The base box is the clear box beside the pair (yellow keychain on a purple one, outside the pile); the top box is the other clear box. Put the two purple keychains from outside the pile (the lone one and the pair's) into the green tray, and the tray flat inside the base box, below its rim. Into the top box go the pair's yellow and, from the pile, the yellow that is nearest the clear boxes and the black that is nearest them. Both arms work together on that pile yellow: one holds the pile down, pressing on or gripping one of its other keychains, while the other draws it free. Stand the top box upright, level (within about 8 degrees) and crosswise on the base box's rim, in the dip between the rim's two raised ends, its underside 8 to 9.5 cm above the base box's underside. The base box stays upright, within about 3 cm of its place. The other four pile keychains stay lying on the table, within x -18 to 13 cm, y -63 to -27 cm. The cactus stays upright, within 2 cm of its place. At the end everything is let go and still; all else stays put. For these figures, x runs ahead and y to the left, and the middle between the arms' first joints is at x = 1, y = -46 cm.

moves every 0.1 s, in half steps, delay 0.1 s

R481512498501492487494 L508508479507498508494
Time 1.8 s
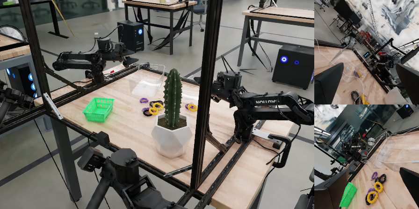C530 R546632523438503578554574540080 L469624596597493477479425437080

R462524496500484476494 L515516458516496514494
R452528493501478470491 L517518450519494516492
R452528493501478470494 L518518451518494517494
R455530492501478470491 L517520450520494518491
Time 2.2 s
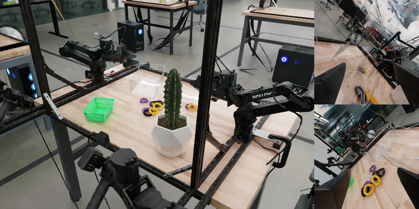C530 R539636522430514570561563548070 L471627588598506479489431428071

R455530492501478470494 L517518450520494518494
R456528495501480470491 L517520449520494518491
R457528493502480468494 L519518449520492518494
R459528494502478468491 L518520451520492518491
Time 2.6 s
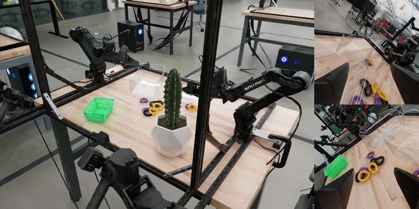C530 R530643521426531560566548557060 L475632577596523485501443418060

R459530494501478470494 L517520450520494518494
R459528494501478470491 L517520450519494520491
R457528493501480470494 L517518449519494520494
R457530493501480470492 L517520450520494518491
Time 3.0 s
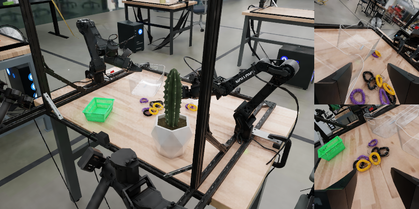C530 R522649519426546549566533568049 L478636567593537494511456411050

R459530494501478470494 L515520450520496518494
R460530492500478467491 L515520450520496518491
R460528492502480468494 L517520449520494518494
R457526493501480470491 L517518449520494518491
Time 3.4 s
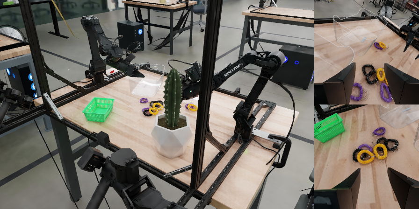C530 R513654517431562538560519578039 L482640557587549503519471406040

R459528494501478470494 L517518450519494520494
R458528496501478470491 L516520452519494520492
R459530494501480470494 L517520450518494517494
R457530493501480470491 L516526452517496517492
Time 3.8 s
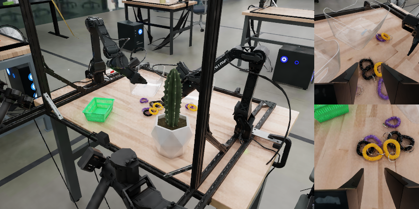C530 R505660516441575529550506586028 L485644547580559514526487404030

R457530493502480468494 L513534458517496517495
R473518496500488480500 L510542465514496513495
R492508498501496494500 L508548473511496510500
L504548482505498504500
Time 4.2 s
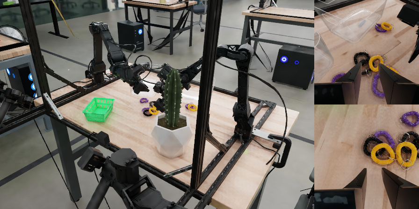C530 R499664516449582525543499591023 L487652540574564522529500404023

L502542490
L502536496501500503500
L503520499
L500518500
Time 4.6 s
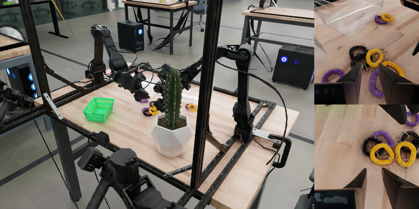C530 R500664516449582525543499590023 L487659539573565523529501404023

L500518500
L500518500
L500516500
L500512500
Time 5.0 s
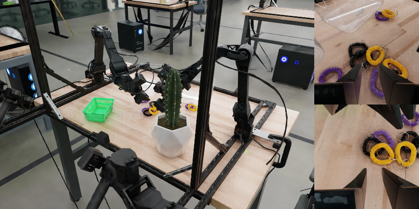C530 R500664516449582525543499590023 L487662539573565523529501404023

L499512502
L499510502
L500510500
L500510500
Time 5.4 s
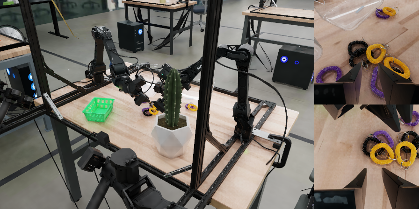C530 R500664516449582525543499590023 L487664539573565523529501404023

L500506500
hold
hold
hold
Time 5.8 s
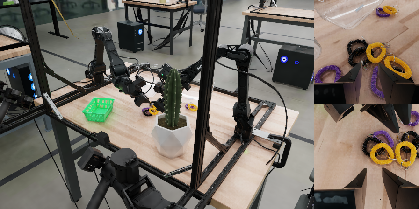C530 R500664516449582525543499590023 L487665539573565523529501404023

R488512507502492505500 L521510508498512508500
R475522515504484511500 L542520515497524516500
R471528520505480513500 L550528517496526518500
R470530517505480513500 L544530514497522516500
R474530512504486511500 L530528507498512510500
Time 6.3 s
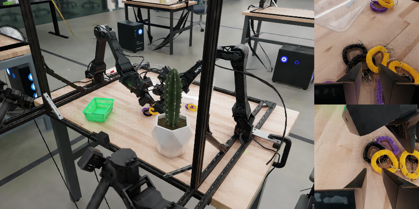C530 R494669519440577521532500595023 L495670542567573510515501401023

R479528512504492506500 L518524504500506504500
R486524507 L506514501
R489520504 L502504501
R493508501
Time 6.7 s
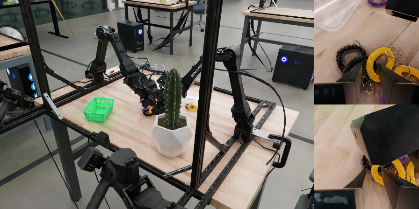C530 R491674520437575519528499596023 L498673542566575509512501401023

hold
R500500500500500500495 L500500500500500500495
R501500503500500500495 L500500500500500500495
R501500503500500500493 L500500500500500500493
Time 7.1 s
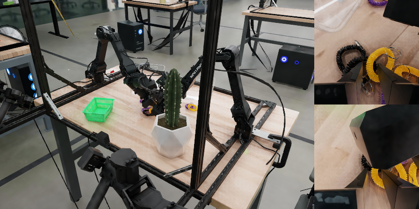C530 R491675520437575519528499596020 L498673542566575509512501401020

R500500500500500500493 L500500500500500500493
R500500500500500500493 L500500500500500500493
R500500500500500500494 L500500500500500500494
R500500500500500500495 L500500500500500500495
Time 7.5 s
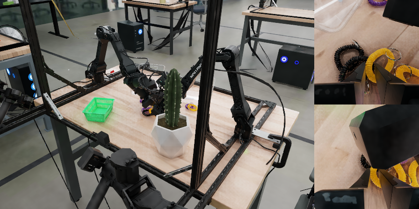C530 R491675520437575519528499596012 L498673542566575509512501401010

R500500500500500500495 L500500500500500500495
R500500500500500500495 L500500500500500500495
R500500500500500500506 L500500500500500500495
L500500500500500500495
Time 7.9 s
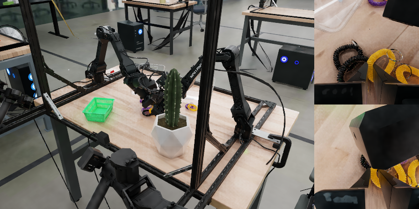C530 R491674520437575519528499596012 L498673542566575509512501401005

L500500500500500500496
L500500500500500500506
L489486499
L481474498
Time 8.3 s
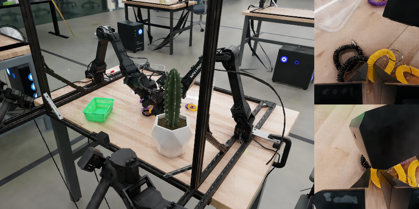C530 R491674520437575519528499596012 L497672542566575509512501401005

L481478498
L485482499
L487484500
L487486500
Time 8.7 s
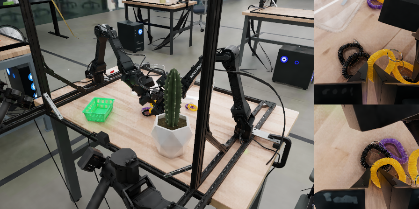C530 R491674520437575519528499596012 L494668542566575509511501401005

L489488499
L493490501
L494492499
L492494498
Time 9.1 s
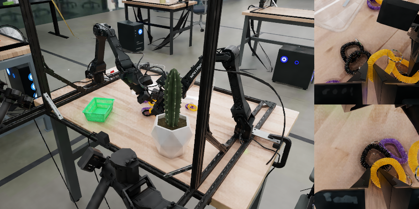C530 R491674520437575519528499596012 L492666542566575509512501401005

L494492499
L494492499
L496492498
hold
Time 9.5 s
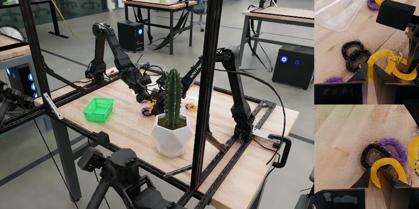C530 R491674520437575519528499596012 L491665541566575509512502401005

hold
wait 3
L499490506
L495464524
L490434546500500504500
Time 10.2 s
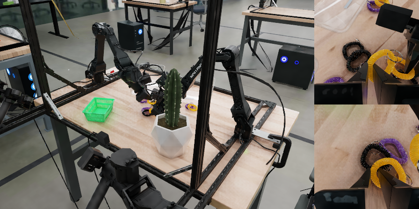C530 R491674520437575519528499596012 L491662543566574509512501401005

L482410567502502505500
L470398583502504505500
L459400593500504504500
L451410594499504506500
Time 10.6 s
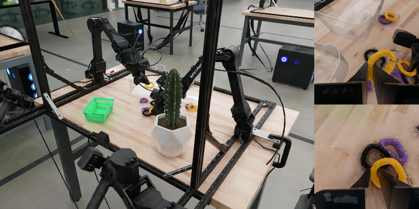C530 R491674520437575519528499596012 L485642558564577508510502401005

L449428586500504504500
L454448569
L469472543
L487492518
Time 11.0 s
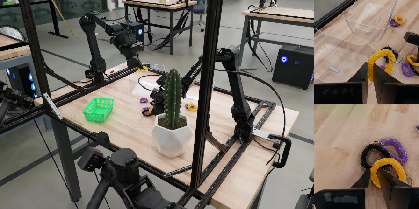C530 R491674520437575519528499596012 L477630572563578507509502400005

L497500505
hold
hold
hold
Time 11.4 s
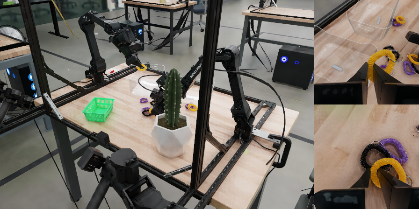C530 R491674520437575519528499596012 L477630573562578507509502400005

hold
L501504503503502504500
L508516511505504509500
L517534521508506515500
L521552534512508521500
L526564543514512526500
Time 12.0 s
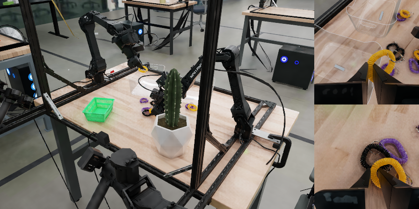C530 R491674520437575519528499596012 L479636577555583509505507400005

L526572554512514530500
L522576561510516531500
L518578566505516531500
L512578568499518530500
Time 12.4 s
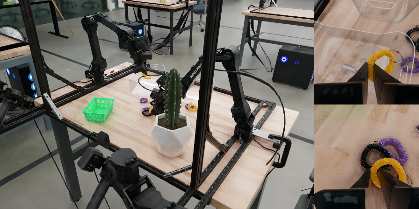C530 R491674520437575519528499596012 L484651589537592510492514401005

L506574567495518529500
L500568562491516524500
L499556555491514520500
L495548544489512515500
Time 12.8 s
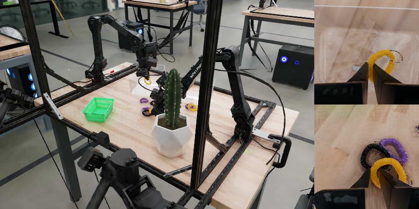C530 R491674520437575519528499596012 L484664602521598502480506402005

L494534532490510511500
L495520520495506506500
L499508506
hold
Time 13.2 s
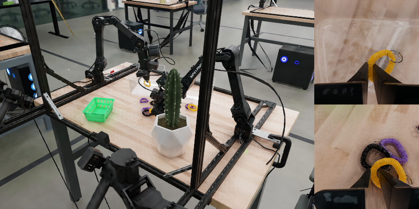C530 R491674520437575519528499596012 L483669606516599497475501403005

hold
hold
hold
R500500500500500500514 L500500500498500499519
R500500500500500500512 L500500500500500500519
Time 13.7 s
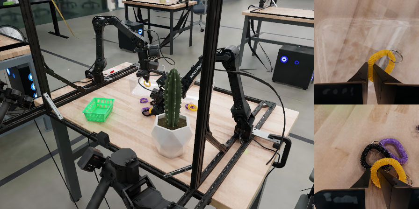C530 R491674520437575519528499596013 L483669606516599496475500403007

R500500500500500500508 L498500499500500500513
hold
hold
hold
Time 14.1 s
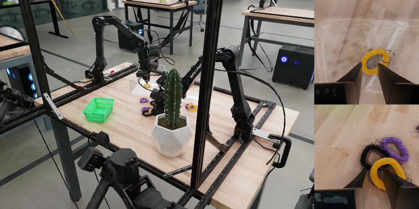C530 R491674520437575519528499596023 L483669606516599496474500403022

hold
R518482495 L506468496
R537464491498502499500 L513436491500504500500
R551466495496516498500 L524438482501506498500
R553476500495526497500 L524462476500508500500
R553488505493534497500 L532472475500508500500
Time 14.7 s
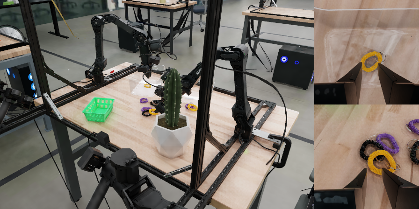C530 R499668520440576523537500593023 L487659602517598495471500404022

R550496506493538497500 L531474477499508502500
R549498509493540497500 L518486486
R549498509491540496500 L505496494
R547496509493538497500
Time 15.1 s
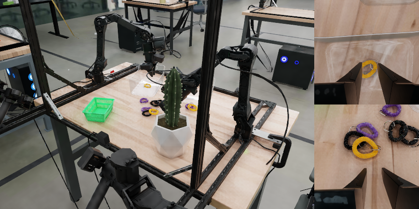C530 R509667521450579534560503580023 L491655600516599495468500405022

R549496509494540495500
R547496509493540497500
R547498509493540497500
R547498509491538496500
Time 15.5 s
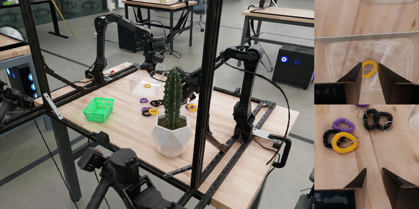C530 R518667523462582542579505561023 L491655600516599495468500405022

R547496509491538496500
R547496509493540497500
R545496508493540497500
R545496508494538495500
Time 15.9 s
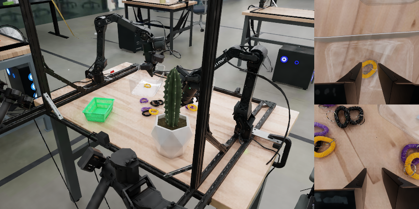C530 R528666524478586546593505537023 L491655600516599495468500405022

R547496509494538495500
R547496509493540497500
R547496509493540497500
R543496507493536497500
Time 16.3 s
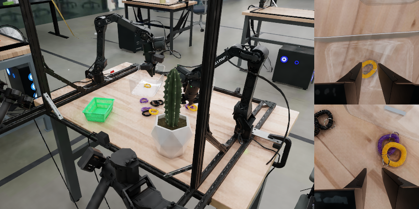C530 R537666526493589546599502510023 L491655600516599495468500405022

R539494507495530497500
R531498504496524498500
R516498503498514499500
R514496504498512499500
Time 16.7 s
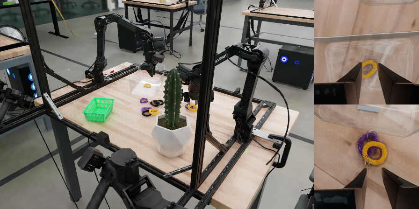C530 R543665527502590544600501493023 L491655600516599495468500405022

R514498502498512499500
R516500503498512499500
R512498503498510499500
R510498502498508499500
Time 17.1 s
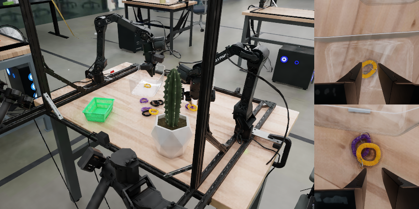C530 R546665527506591542599500486023 L491655600516599495468500405022

R511498501498508499500
R511500501498508499500
R510500502499508497500
R505498503
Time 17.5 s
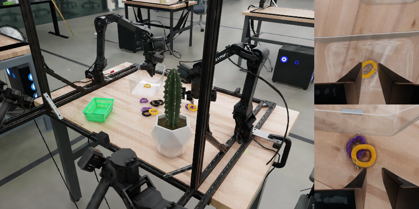C530 R548664528509591541598499482023 L491655600516599495468500405022

hold
hold
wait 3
R503514512
R506526525
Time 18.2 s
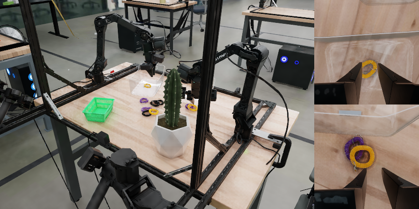C530 R548665529510591541598499479023 L491655600516599495468500405022

R509536528500498500500
R509534528
R507534523
R505532518
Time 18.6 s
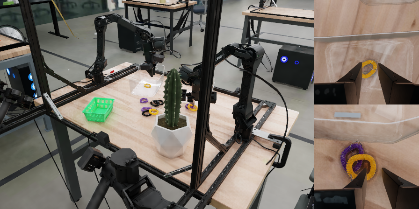C530 R550671534509591541598499480023 L491655600516599495468500405022

R503526508
R502522505
R502512501
R503506499
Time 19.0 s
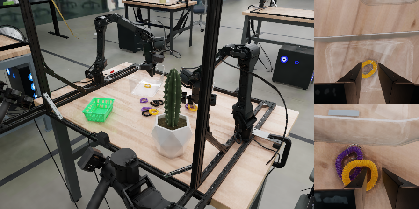C530 R550676536509591541598499481023 L491655600516599495468500405022

R503502499500498500495
R503502499500498500495
R501500498500500500493
R500500500500500500493
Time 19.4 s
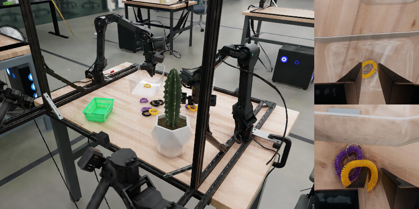C530 R550676536509591541598499482017 L491655600516599495468500405022

R500500500500500500493
R500500500500500500494
R501502498500500500495
R500500500500500500495
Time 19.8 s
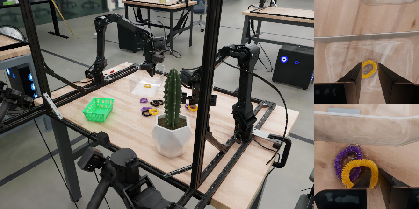C530 R550676536509591541598499481009 L491655600516599495468500405022

R501500498498500499495
R500500500500500500495
R502500501500500500506
R499492497
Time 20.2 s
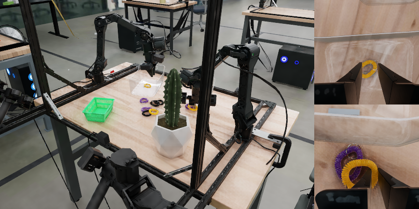C530 R550676536509591541598499481009 L491655600516599495468500405022

R498480495
R493462490
R490448489
R493464492
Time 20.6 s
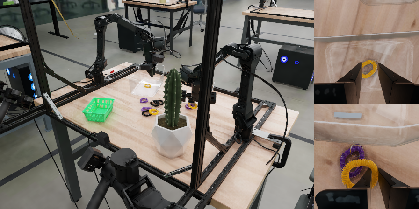C530 R549669534509591541598499482009 L491655600516599495468500405022

R499488497
hold
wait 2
R493506490
R474518466
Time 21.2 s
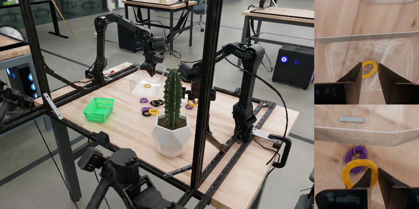C530 R548667534509591541598499482009 L491655600516599495468500405022

R456530438497500501500
R451536422
R458532425
R476522447
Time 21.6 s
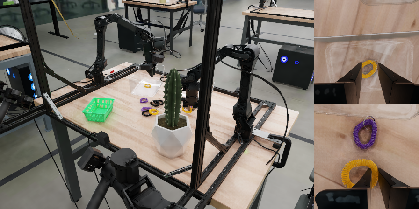C530 R539674520508591540598499482009 L491655600516599495468500405022

R493510477
R500502496
hold
hold
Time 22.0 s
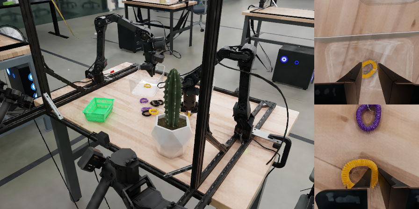C530 R538675517508591540598499481009 L491655600516599495468500405022

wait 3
R500500500503500499515 L509490480500498496500
R500502500501500498515 L518480462500496491500
R500472496500500500511 L519478456498498490500
R499442493 L516480461498498490500
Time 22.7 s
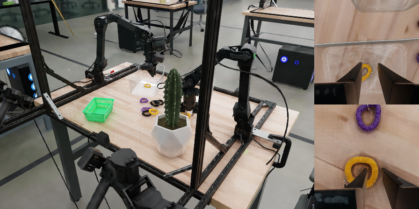C530 R538673517508591541598499482023 L494653594520598494469500405022

R497432492 L515484467499498493500
R500432491 L515482467497498492500
R498428490502498501500 L516482466497498492500
R499432488 L513486467498498495500
